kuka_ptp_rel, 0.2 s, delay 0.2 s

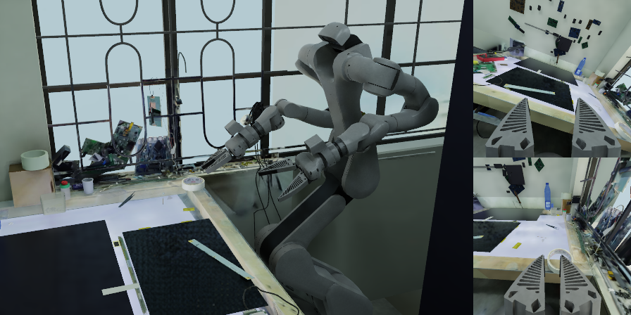R joints -114 -2 -6 -154 -2 -52 -1, 434 -182 82, 85 6 -52, 7 -100 -1, 39. L joints 141 -17 -10 -166 -17 31 -11, 353 257 173, 92 -1 -38, 12 -94 32, 119. Camera 955 1633 814, -31 -89 -34, -94 33 0

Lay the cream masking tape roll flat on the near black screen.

R: PTP_REL {A1 1.57, A2 0.41, A3 -0.79, A4 1.21, A5 -0.23, A6 -0.99, A7 -0.61}
R: GRIP(40.3)
L: GRIP(118.6)
